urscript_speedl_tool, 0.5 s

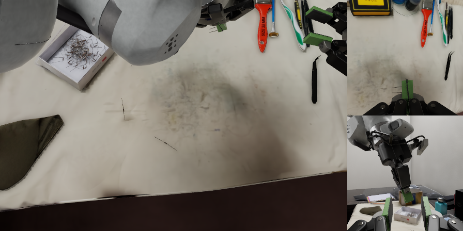R 246 596 420, -94 -29 16, 17 -2 99, 44. L 97 632 449, 28 91 32, 95 -31 5, 0. Camera 841, 2 92 39, 100 -2 0

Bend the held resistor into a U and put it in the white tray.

speedl(in_tool([0.005, 0.001, -0.005, 0.00, 0.00, 0.00]), a=5) # right
rq_move(127) # right
speedl(in_tool([0.018, -0.123, 0.021, 0.11, -0.06, -0.13]), a=5) # left
rq_move(255) # left
